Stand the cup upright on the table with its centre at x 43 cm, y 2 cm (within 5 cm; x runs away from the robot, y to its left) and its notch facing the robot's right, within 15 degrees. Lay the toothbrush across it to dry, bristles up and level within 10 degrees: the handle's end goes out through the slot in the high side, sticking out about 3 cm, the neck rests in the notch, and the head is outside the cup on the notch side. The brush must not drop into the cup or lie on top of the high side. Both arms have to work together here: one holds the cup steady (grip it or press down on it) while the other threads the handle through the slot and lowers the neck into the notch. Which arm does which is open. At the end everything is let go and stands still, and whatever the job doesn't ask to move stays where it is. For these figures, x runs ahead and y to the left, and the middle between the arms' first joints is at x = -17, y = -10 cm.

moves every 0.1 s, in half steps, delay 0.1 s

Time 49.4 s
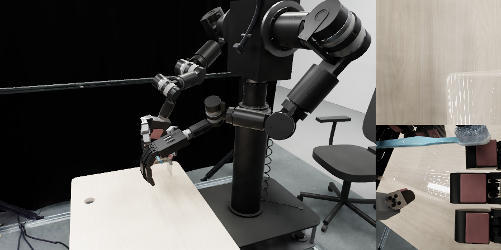C520 R455646567427540445536591518015e514567648 L475651546443553563533445576096e591591511

R503500492
R503500492498500500500
R503500494e493500503
hold
R498500498
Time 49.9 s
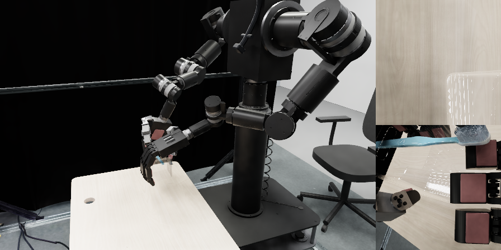C520 R457646565427540444537591517015e514566648 L475651546443553563533445576096e591591511

R501502496
R503502496498500500500
R503502496
R501502496
R501502496498500500500
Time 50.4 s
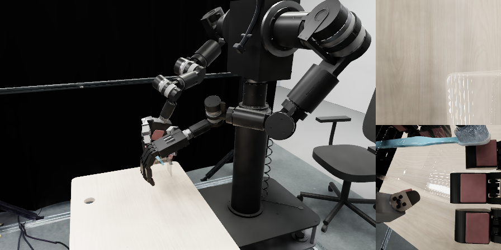C520 R457647564427539444537592516015e513565647 L475651546443553563533445576096e591591511

R503502496
R502504498
R500504498498500498500
R500502498
R500502498
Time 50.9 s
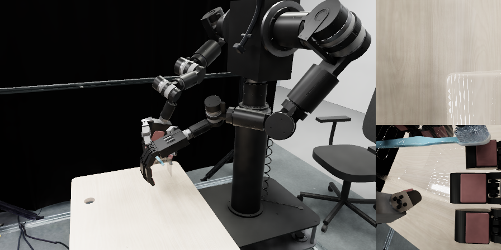C520 R457648563427539443538591515015e513565647 L475651546443553563533445576096e591591511

hold
hold
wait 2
R500500500498500500505
R500500500498500500505
hold
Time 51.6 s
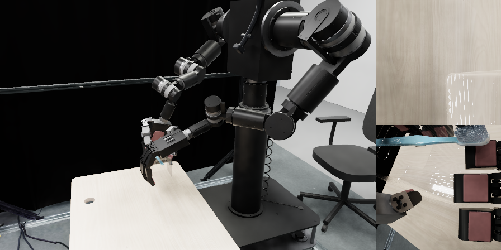C520 R457648563427539443538591514019e513565647 L475651546443553563533445576096e591591511

hold
hold
R500500500500500500505
R500500500500500500505
hold
hold
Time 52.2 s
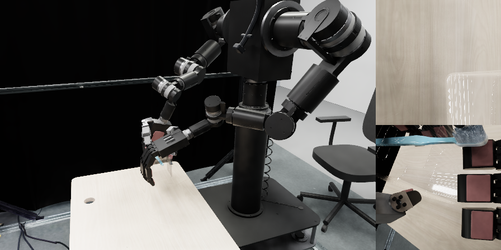C520 R457648563427539443538591514024e513565647 L475651546443553563533445576096e591591511

hold
R500500500500500500506
R500500500500500500506
hold
hold
hold
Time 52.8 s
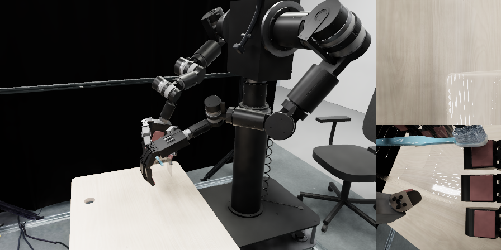C520 R457648563427539443538591514029e513565647 L475651546443553563533445576096e591591511

R500500500500500500505
R500500500500500500505
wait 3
R500500500500500500506
R500500500500500500506
hold
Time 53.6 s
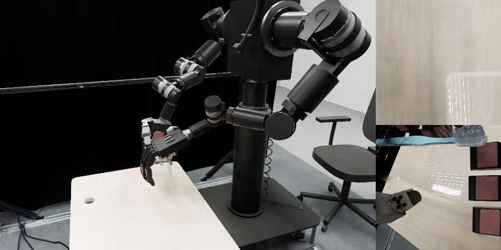C520 R457648563427539443538591514039e513566648 L475651546443553563533445576096e591591511

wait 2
R496500511
R492500523
R492500521
R492502521
R489500525
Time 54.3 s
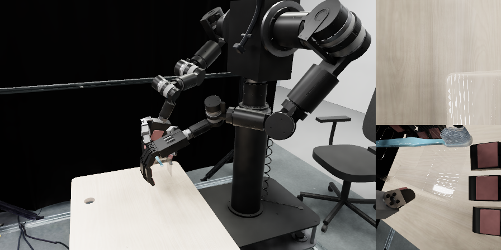C520 R456648567427539443538591514039e513569652 L475651546443553563533445576096e591591511

R490500523
R494500523
R496498524
R496498524
R496498522
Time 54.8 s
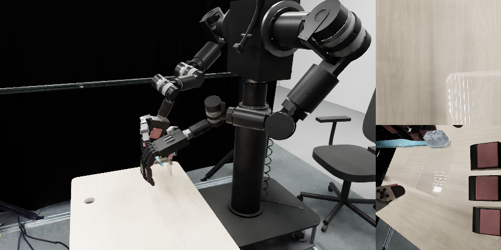C520 R454647573428539443538591514039e513574658 L475651546443553563533445576096e591591511

R496498520
R497498518500500500512
R497498516500500500512e488508520
R499496514e486506520
R498496514
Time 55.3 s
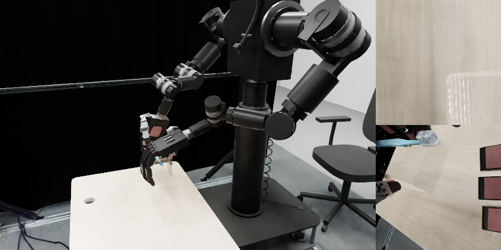C520 R453647578428539443538591514051e512577663 L475651546443553563533445576096e591591511

R498498512
R498500510
R498500510
R501498508
R501498508
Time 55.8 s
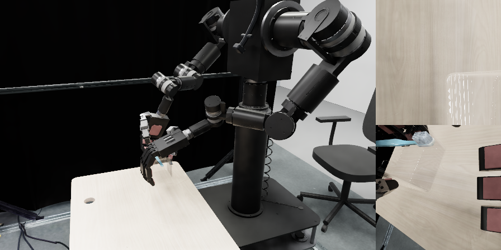C520 R453646581427539443538591514050e511578666 L475651546443553563533445576096e591591511

R499498508
R499500506
R499500504
R499498504
R501498506
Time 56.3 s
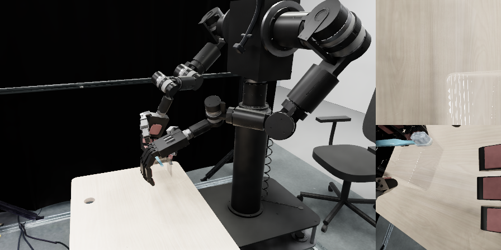C520 R453646582427539443538591514050e511579668 L475651546443553563533445576096e591591511

R501500506e488500510
R499500504e488500510
R497498506
R499500504
R499500504
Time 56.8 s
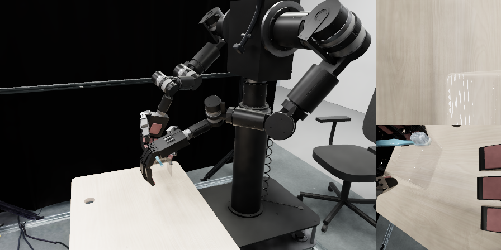C520 R452645584427539443538591514050e509579669 L475651546443553563533445576096e591591511

R499498504
R501498506
R501500506
hold
hold
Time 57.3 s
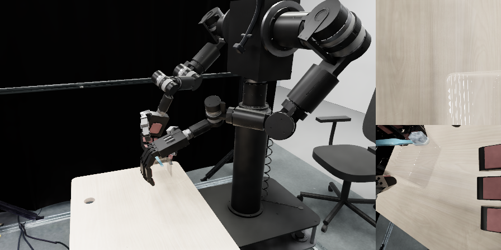C520 R452645585427539443538591514050e509580671 L475651546443553563533445576096e591591511

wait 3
R500496510500500500507 L498502498
R502492523500500500507 L499504496
R504490525 L499506496
R504490525 L498506498
R502492523 L498504498
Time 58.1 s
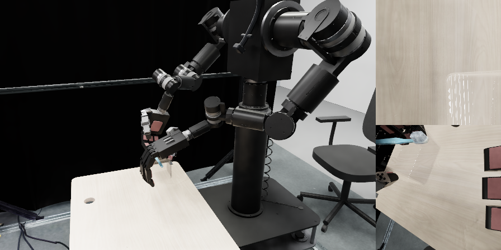C520 R453643589428539443538591514057e510582675 L475652545443553563533445576096e591591511

R502492523500500500506 L499506494
R504492525500500500506 L497510491500502502500
R501492527 L496512491
R501492527 L496512489e491500484
R502492523 L497510491e491500484
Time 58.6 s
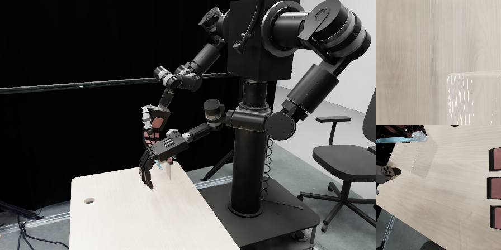C520 R454641596428539443538591514062e510584681 L474654543443552564535445576096e591591509

R504492523500502500507 L496510489498502500500
R504490525500502500507 L496512487
R502492525 L496514487498502502500
R502492525 L494516487
R504492523 L496514487500502500500
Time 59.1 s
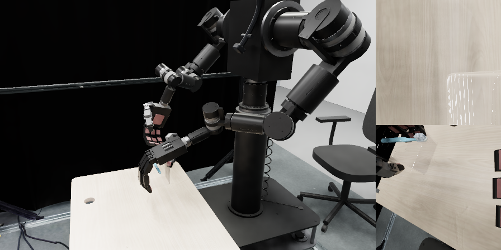C520 R455638603427539444538591514069e510586687 L473658540444552564536446576096e589591506

R504492523500500500506 L496512487500504500500
R502490525500500500506 L495516485
R501490527 L495516483498502502500
R503492527 L495516483
R502492523 L495516485
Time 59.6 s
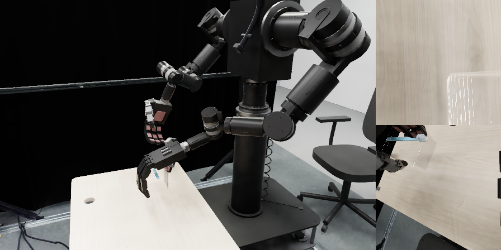C520 R456636609427539444538591514074e511588692 L472662537445552565538447576096e588591503

R502492523500500500506 L494514487500502500500
R504492525500500500506e511506516 L495516485500504500500
R504492525e511506516 L495518483
R504490525 L495518483498502502500
R502492523 L495514485
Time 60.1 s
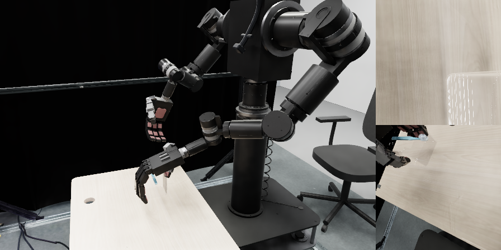C520 R457633616427539444538591514080e512589697 L470666533446552566540447575096e587591501

R500496512 L495516485498504500500
L493520482
L493520481498502502500
L495518485
L497510491
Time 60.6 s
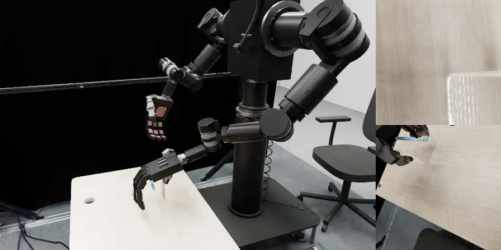C520 R457633618427539444538591514080e512589699 L469671528447553566542449575096e585590500

L497510491
L496514489500502500500
L496514489
L496512489498502500500
L496510491e500498512
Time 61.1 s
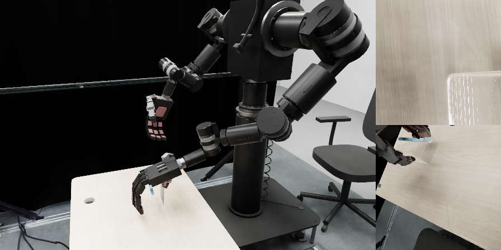C520 R457633618427539444538591514080e512589699 L468675525448553567543449574096e583589500

L497508495500502502500e503500515
L500510498
L501510496
L499508496
L499508496
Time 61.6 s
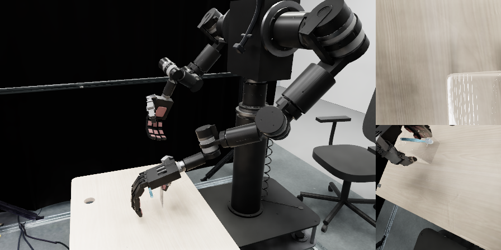C520 R457633618427539444538591514080e512589699 L467677524448553567544449574097e582589502

L499506496
L499506496
L498506498
L498504498
L498504498500502500500e501498514
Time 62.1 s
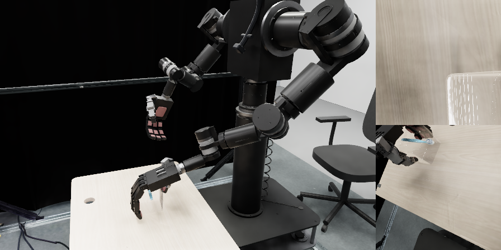C520 R457633618427539444538591514080e512589699 L467679523448553567544450574096e580588502

L500506500e501498516
L502506500
L500504500
L500504500
L500504500
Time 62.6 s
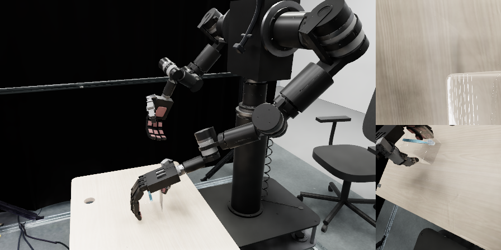C520 R457633618427539444538591514080e512589699 L467680523449553568545449573096e580587505

L500506500
L500506500
hold
L500502500
L500504500e497496518
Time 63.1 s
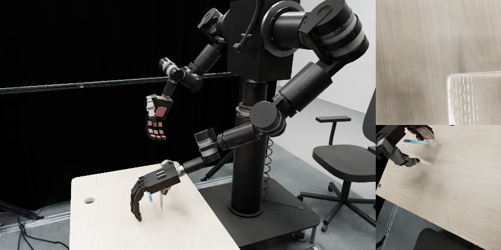C520 R457633618427539444538591514080e512589699 L467681523449553568545449573096e579587506

L500504500e496494520
L502504502
hold
hold
hold
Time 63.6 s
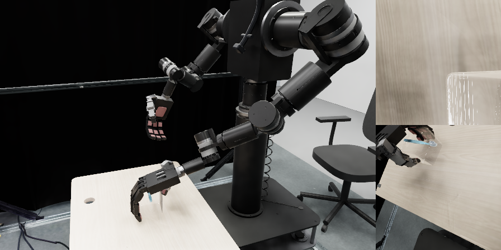C520 R457633618427539444538591514080e512589699 L467682523449553568545450574096e578586508

hold
L500500500500500500506
L500500500500500500506
hold
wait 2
L500500500500500500506
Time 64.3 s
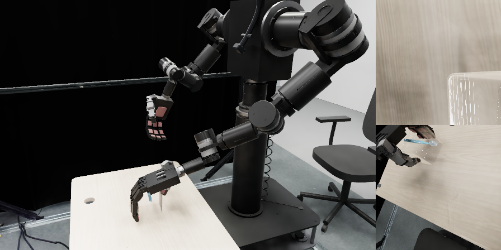C520 R457633618427539444538591514080e512589699 L467682523449553568545450574102e578586508

L500500500500500500506
hold
hold
hold
hold
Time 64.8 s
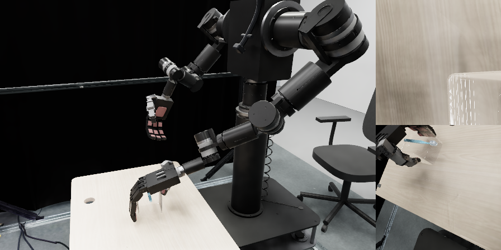C520 R457633618427539444538591514080e512589699 L467682523449553568545450574107e579586508

L506500501500500500505
L510500502500500500505
L512500502500500500506
L514500502500500500505
L508490501
L502478500
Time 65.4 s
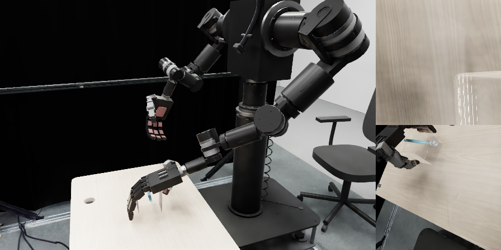C520 R457633618427539444538591514080e512589699 L469681523449553568545450574117e583588507

L500474500
L500474500
L500472500
L502478500
L502478500
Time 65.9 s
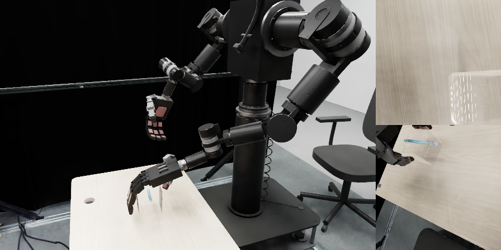C520 R457633618427539444538591514080e512589699 L469674523449553567546450574117e589591505

L500474500
L500474500
L500474500
L500474500
L500478500
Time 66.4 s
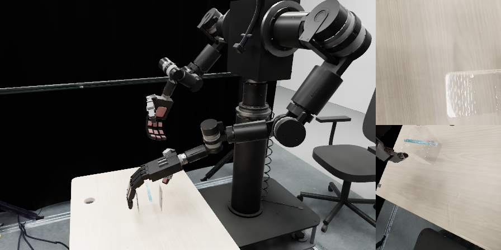C520 R457633618427539444538591514080e512589699 L469667523449553567545450574117e593592506

L500478500
L500474500
L500472500
L500474500
L500474500
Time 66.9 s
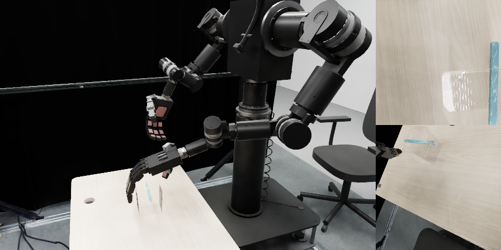C520 R457633618427539444538591514080e512589699 L469660523449553568545450574117e596593505

L500478500
L500478500
L502474500
L502472502
L502474502
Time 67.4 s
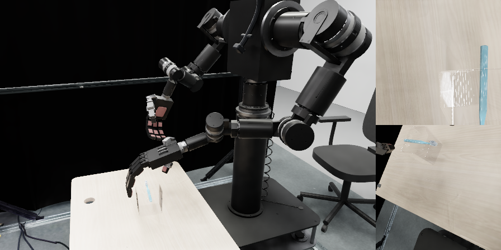C520 R457633618427539444538591514080e512589699 L469653523449553568545450574117e597593503

L502474500
L502476500
L502476500
L504474501
L506472503
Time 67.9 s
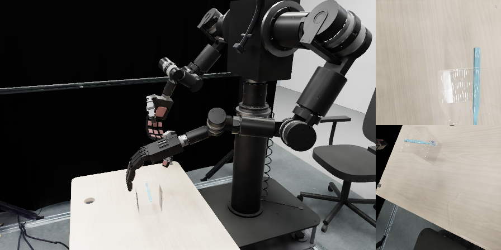C520 R457633618427539444538591514080e512589699 L470646524449553568545450574117e598594501

L506474503
L506474503
L506474501
L502482500
L502482502
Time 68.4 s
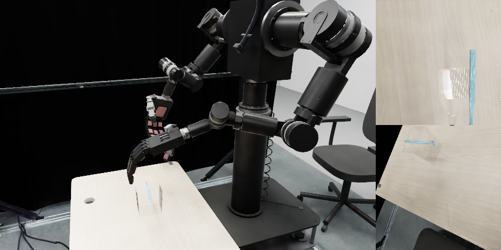C520 R457633618427539444538591514080e512589699 L471639524449553568545450574117e599594500

L506474503
L506472501
L506474501
L506474503
L506474503
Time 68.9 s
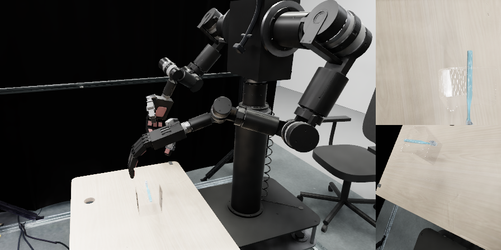C520 R457633618427539444538591514080e512589699 L473633525449553568545450574117e599594498

L504480501
L502492500e493500484
Le494500487
hold
hold
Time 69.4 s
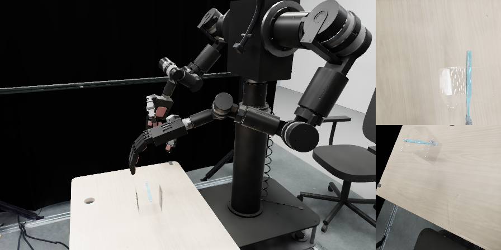C520 R457633618427539444538591514080e512589699 L474630525449553568545450574117e599594497

hold
hold
hold
hold
hold
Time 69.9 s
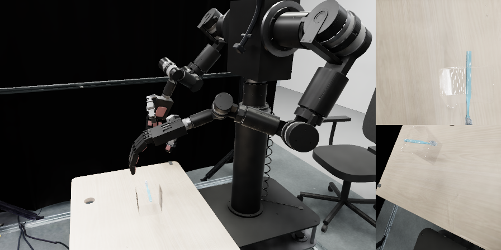C520 R457633618427539444538591514080e512589699 L474630525449553568545450574117e599594497

hold
hold
hold
hold
hold
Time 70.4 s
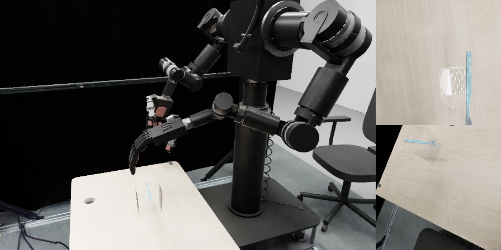C520 R457633618427539444538591514080e512589699 L474629525449553568545450574117e599594497

hold
hold
hold
hold
hold
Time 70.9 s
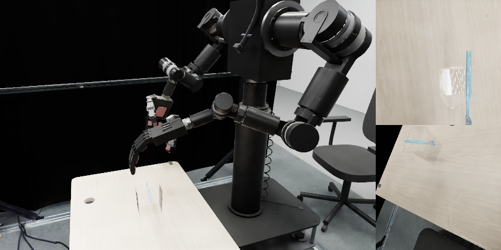C520 R457633618427539444538591514080e512589699 L474629525449553568545450574117e599594497

done
